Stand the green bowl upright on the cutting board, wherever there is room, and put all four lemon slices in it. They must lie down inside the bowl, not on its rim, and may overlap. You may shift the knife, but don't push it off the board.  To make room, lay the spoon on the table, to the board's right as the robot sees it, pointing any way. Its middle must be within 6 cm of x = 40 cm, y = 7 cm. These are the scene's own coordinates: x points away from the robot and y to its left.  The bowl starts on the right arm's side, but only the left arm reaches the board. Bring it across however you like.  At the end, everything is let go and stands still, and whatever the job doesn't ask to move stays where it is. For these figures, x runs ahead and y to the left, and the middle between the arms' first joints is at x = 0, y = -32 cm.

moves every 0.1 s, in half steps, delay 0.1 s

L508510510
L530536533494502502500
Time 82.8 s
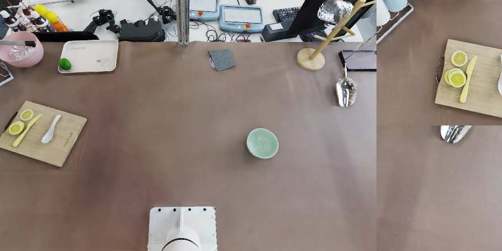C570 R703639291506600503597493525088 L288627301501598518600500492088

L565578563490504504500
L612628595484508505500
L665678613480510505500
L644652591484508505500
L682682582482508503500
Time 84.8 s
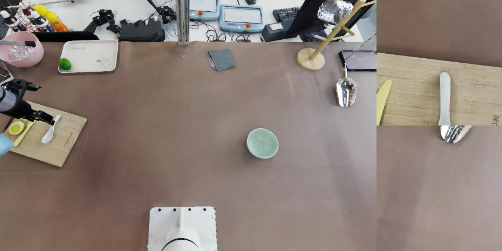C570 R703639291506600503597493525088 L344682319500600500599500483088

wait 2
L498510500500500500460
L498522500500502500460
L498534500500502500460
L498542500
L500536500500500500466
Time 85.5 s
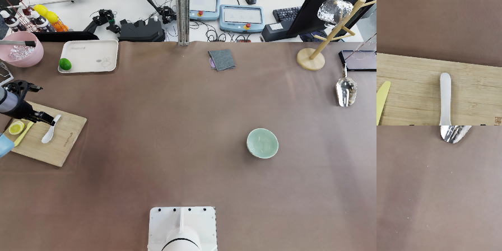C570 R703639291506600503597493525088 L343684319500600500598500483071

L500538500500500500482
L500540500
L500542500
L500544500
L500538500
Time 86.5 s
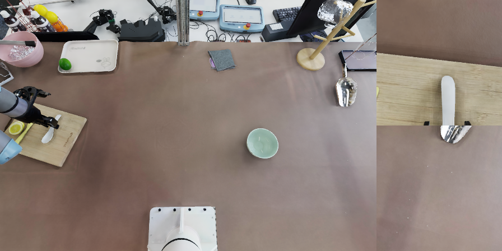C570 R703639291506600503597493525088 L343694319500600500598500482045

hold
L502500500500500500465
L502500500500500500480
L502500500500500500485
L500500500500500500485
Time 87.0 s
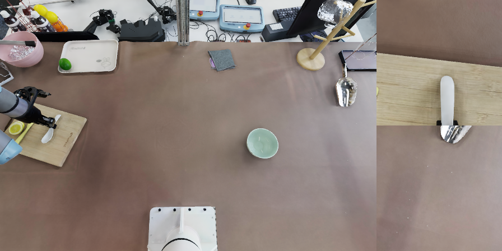C570 R703639291506600503597493525088 L343694319500600500598500483015

L500500500500500500485
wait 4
L518460495
L536420490
L536420490
L526434493
L516458495
L508476498
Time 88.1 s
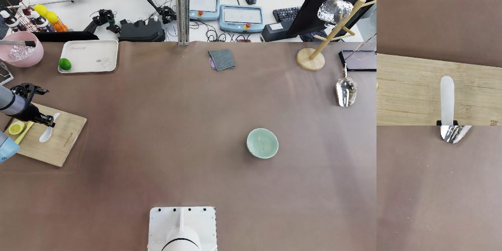C570 R703639291506600503597493525088 L347686318500600500598500483015

L504486500
L500492500
L500496500
hold
hold
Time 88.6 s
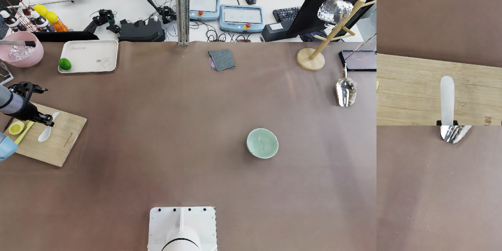C570 R703639291506600503597493525088 L348684318500600500598500483015

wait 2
L528508499
L602522489
L695542469500502502490
L782554441
L744546445
L755542426500500500490
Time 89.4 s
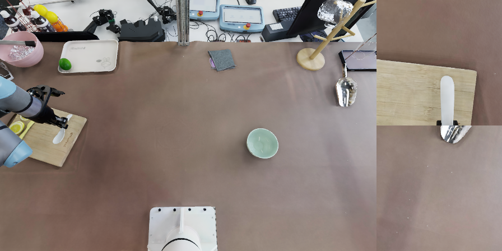C570 R703639291506600503597493525088 L366688316499600500598501482015

L711532428
L654522443
L600512459
L557506475
L529502487
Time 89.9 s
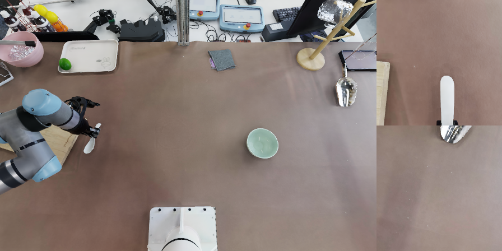C570 R703639291506600503597493525088 L395692307499600500598501482015

L516502493
L508502498
L504502498
hold
hold
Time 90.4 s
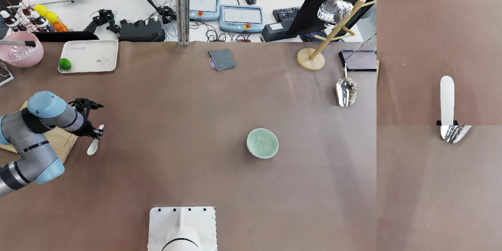C570 R703639291506600503597493525088 L397693306499600500598501482015

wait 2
L498512502
L498524502
L498536502
L498538500
L498530500
L498520500
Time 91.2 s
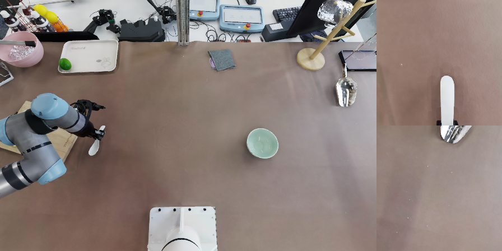C570 R703639291506600503597493525088 L397696306499600500598501482015

L500512500500500498517
L500506500500500498517
L500502500500500498517
L500500500500500500517
L498500498500500500515
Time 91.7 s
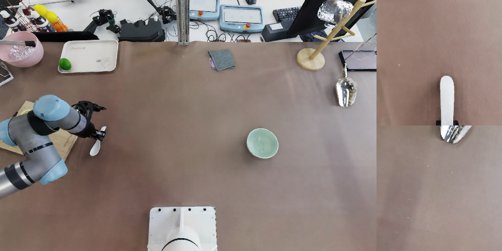C570 R703639291506600503597493525088 L397698306500600500598500482024

L498498498
hold
hold
hold
hold
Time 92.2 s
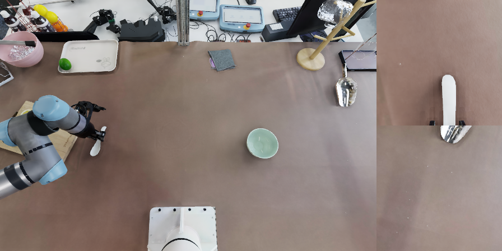C570 R703639291506600503597493525088 L397698306500600500598500482032

hold
hold
L510462500
L520424499
L544396498500500500508
L566378497500500500508
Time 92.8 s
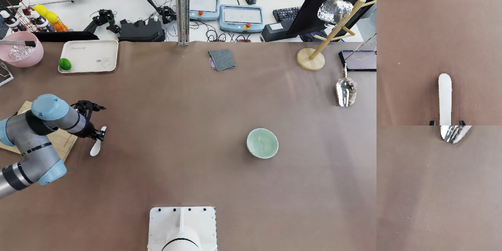C570 R703639291506600503597493525088 L398694305500600500598500482032

L586372494500500500508
L600370491500500500508
L606370491
L608372491
L582402492
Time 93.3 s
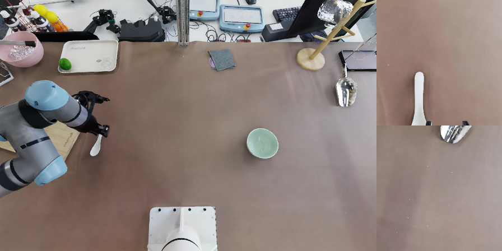C570 R703639291506600503597493525088 L411676304500600500598500482040

L556434495
L530462499
L516480499
L508490502
L504494502
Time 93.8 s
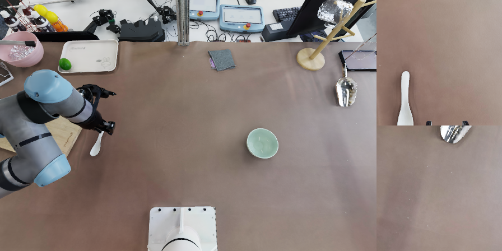C570 R703639291506600503597493525088 L419666303500600500598500482040

hold
hold
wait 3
L508508504
L541524514502494498500
L589546528504488496500
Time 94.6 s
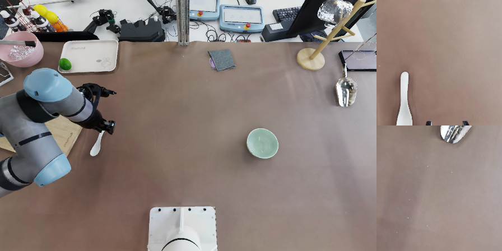C570 R703639291506600503597493525088 L420665304500600500598500482040

L654570539506482494500
L722590546508474492500
L692576537506478492500
L742582531508472490500
L791580519507468486500
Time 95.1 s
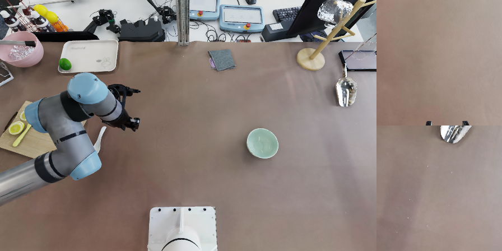C570 R703639291506600503597493525088 L442675310503600503600497491040

L743564511505474488500
L796560496505468484500
L724542490503476488500
L777536473503468482500
L713524472503476486500
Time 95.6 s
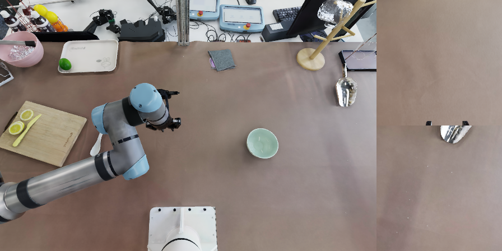C570 R703639291506600503597493525088 L481684312509599507599490506040

L768516454503470482500
L706508459501476486500
L757498438499470482500
L698494449499476486500
L737482429497472482500
